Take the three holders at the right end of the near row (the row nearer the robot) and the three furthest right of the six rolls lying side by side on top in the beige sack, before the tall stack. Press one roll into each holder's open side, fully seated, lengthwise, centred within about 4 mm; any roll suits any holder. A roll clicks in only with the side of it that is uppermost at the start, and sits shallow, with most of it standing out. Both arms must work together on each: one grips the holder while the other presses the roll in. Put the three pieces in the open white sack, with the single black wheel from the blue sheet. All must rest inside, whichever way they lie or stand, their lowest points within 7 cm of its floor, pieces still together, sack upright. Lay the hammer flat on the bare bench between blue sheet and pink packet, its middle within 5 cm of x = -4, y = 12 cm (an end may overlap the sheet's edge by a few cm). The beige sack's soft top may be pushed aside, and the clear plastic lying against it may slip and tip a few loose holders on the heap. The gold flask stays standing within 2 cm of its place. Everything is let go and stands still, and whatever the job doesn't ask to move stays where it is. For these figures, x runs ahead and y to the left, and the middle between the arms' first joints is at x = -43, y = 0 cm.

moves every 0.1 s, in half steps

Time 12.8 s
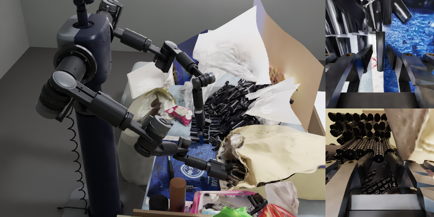C534 R599808564594531489488501401034e483725526 L551813642513599497483499401033e507717717

hold
R500500500500500500495 L498500500500500500495
R500500502500500500495 L498500500500500500495
R500500500500500500495 L500502500500500500495
R502500500500500500495 L500502500500500500495
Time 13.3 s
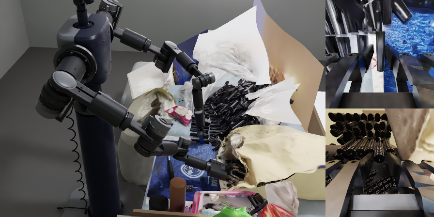C534 R599808564594531489488501401030e483725526 L551814642513599497483499401027e507717717

R502500500500500500495 L500500500500500500495
R500500500500500500495 L500500500500500500495
R500500500500500500495 L500500500500500500495
R502500500500500500495 L500500500500500500495
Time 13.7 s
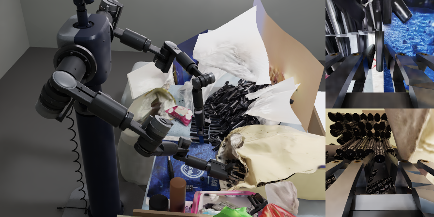C534 R599808564594531489488501401024e483725526 L551814642513599497483499401021e507717717

R502500500500500500495 L500500500500500500495
R500500500500500500495 L500500500500500500495
R500500500500500500495 L500500500500500500495
R500500500500500500495 L500500500500500500507
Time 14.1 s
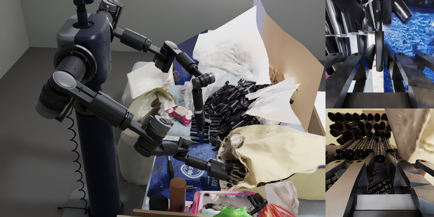C534 R599808564594531489488501401021e483725526 L551814642513599497483499401020e507717717

R498486496500500500506 L500480498
R495472494 L500460498
R474470497 L494446499499494508500
R452472501 L488436497500486516500
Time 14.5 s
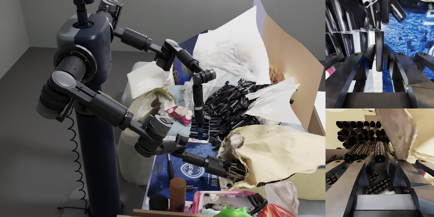C534 R595803566594531489488501401021e484722522 L548806642508600498486499401020e509714716

R430476507 L479428494501478526500
R419476513 L471422493502470536500
R408478528501496506500 L479442472501480524500
R400478541501494510500 L487468451501492510500
